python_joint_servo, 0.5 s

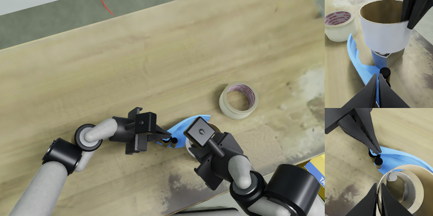R joints 6 15 -43 -141 10 87 6, 356 67 111, 43 45 -78, 71 -71 -1, 6. L joints -21 53 -41 -84 27 -26 -68, 403 123 64, -7 -91 -40, -99 10 -4, 3. Camera 252 166 726, 32 -5 -95, -7 -100 4
right.servo_j([0.107, 0.265, -0.748, -2.466, 0.167, 1.510, 0.105])
right.gripper.move(0.006)
left.servo_j([-0.358, 0.929, -0.712, -1.471, 0.478, -0.458, -1.179])
left.gripper.move(0.003)

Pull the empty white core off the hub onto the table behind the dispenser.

right.servo_j([-0.046, 0.286, -0.623, -2.346, 0.214, 1.456, -0.041])
right.gripper.move(0.000)
left.servo_j([-0.351, 0.932, -0.721, -1.464, 0.469, -0.446, -1.180])
